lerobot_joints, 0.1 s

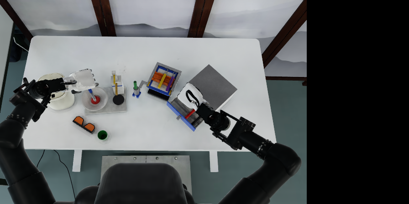R joints 70 -44 -4 91 -123 7 -8, 466 -204 125, 2 6 -100, 68 73 6, 20, tips -55 127 175, -62 173 194, -61 125 142, -81 131 131, -100 135 121. L joints -95 31 46 -52 92 25 -34, 516 237 145, 0 -1 -100, 40 -92 0, 63, tips 43 97 194, 49 185 206, 49 121 147, 71 121 140, 92 120 134. Camera 59 -41 1165, 36 -1 -93, 0 -100 1
{"right_j1.pos": 69.7, "right_j2.pos": -44.3, "right_j3.pos": -3.7, "right_j4.pos": 91.0, "right_j5.pos": -123.1, "right_j6.pos": 7.4, "right_j7.pos": -7.7, "right_grip.pos": 22, "right_thumb_x.pos": -54.7, "right_thumb_y.pos": 127.1, "right_thumb_z.pos": 175.4, "right_index_x.pos": -62.5, "right_index_y.pos": 172.7, "right_index_z.pos": 193.5, "right_middle_x.pos": -60.6, "right_middle_y.pos": 125.3, "right_middle_z.pos": 141.7, "right_ring_x.pos": -80.6, "right_ring_y.pos": 130.7, "right_ring_z.pos": 131.3, "right_little_x.pos": -100.4, "right_little_y.pos": 135.3, "right_little_z.pos": 121.4, "left_j1.pos": -95.1, "left_j2.pos": 31.0, "left_j3.pos": 46.2, "left_j4.pos": -52.3, "left_j5.pos": 92.1, "left_j6.pos": 25.0, "left_j7.pos": -34.0, "left_grip.pos": 67, "left_thumb_x.pos": 43.3, "left_thumb_y.pos": 96.8, "left_thumb_z.pos": 194.2, "left_index_x.pos": 49.4, "left_index_y.pos": 184.7, "left_index_z.pos": 206.1, "left_middle_x.pos": 48.6, "left_middle_y.pos": 120.5, "left_middle_z.pos": 146.9, "left_ring_x.pos": 70.6, "left_ring_y.pos": 121.0, "left_ring_z.pos": 139.8, "left_little_x.pos": 92.1, "left_little_y.pos": 120.3, "left_little_z.pos": 134.1}

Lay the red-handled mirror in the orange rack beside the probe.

{"right_j1.pos": 68.7, "right_j2.pos": -49.4, "right_j3.pos": -4.2, "right_j4.pos": 100.1, "right_j5.pos": -122.6, "right_j6.pos": 12.3, "right_j7.pos": -13.5, "right_grip.pos": 29, "right_thumb_x.pos": -54.7, "right_thumb_y.pos": 127.4, "right_thumb_z.pos": 175.3, "right_index_x.pos": -62.5, "right_index_y.pos": 172.1, "right_index_z.pos": 193.5, "right_middle_x.pos": -60.5, "right_middle_y.pos": 125.3, "right_middle_z.pos": 141.7, "right_ring_x.pos": -80.6, "right_ring_y.pos": 130.7, "right_ring_z.pos": 131.3, "right_little_x.pos": -100.4, "right_little_y.pos": 135.3, "right_little_z.pos": 121.4, "left_j1.pos": -95.1, "left_j2.pos": 31.0, "left_j3.pos": 46.2, "left_j4.pos": -52.3, "left_j5.pos": 92.1, "left_j6.pos": 25.0, "left_j7.pos": -34.0, "left_grip.pos": 70, "left_thumb_x.pos": 43.4, "left_thumb_y.pos": 97.3, "left_thumb_z.pos": 194.2, "left_index_x.pos": 49.5, "left_index_y.pos": 184.0, "left_index_z.pos": 206.2, "left_middle_x.pos": 48.6, "left_middle_y.pos": 120.5, "left_middle_z.pos": 146.9, "left_ring_x.pos": 70.6, "left_ring_y.pos": 121.0, "left_ring_z.pos": 139.8, "left_little_x.pos": 92.1, "left_little_y.pos": 120.3, "left_little_z.pos": 134.1}
